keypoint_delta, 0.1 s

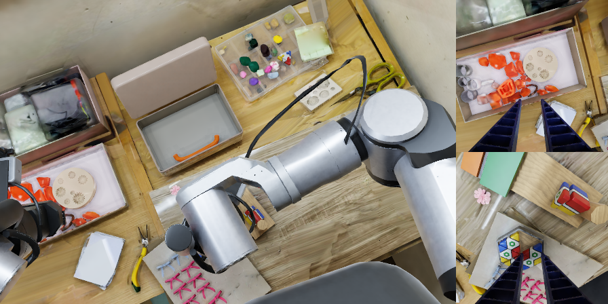R -21 920 32, 0 100 0, 93 0 -36, 28. L -329 845 84, -6 94 34, 99 0 15, 30. Camera 957, 0 97 22, 100 0 0

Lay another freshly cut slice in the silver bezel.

R500500500488500504512500495 L500500500495500499504500501
